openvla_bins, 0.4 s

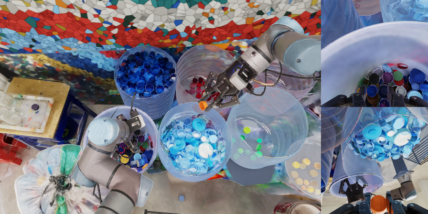R 146 -8 677, -65 66 39, 49 75 -45, 28. L -116 103 858, 13 13 98, 43 89 -17, 40. Camera 1005, 0 -38 -92

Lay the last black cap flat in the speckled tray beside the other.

143 121 129 131 142 124 1 126 131 144 125 124 103 116
